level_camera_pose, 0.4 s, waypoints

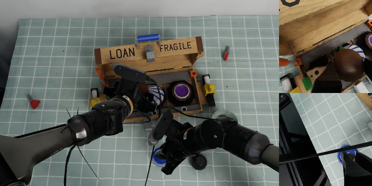R 37 773 147, -50 87 0, 42 24 87, 14. L -26 753 313, 26 77 59, 92 -1 -39, 58. Camera 849, -3 93 38, 100 3 0
R509693287450587500542524587014 L493688328526577559592499461058

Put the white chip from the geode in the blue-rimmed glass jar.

R510696286451587499542525587010 L493688328526577559592499461054
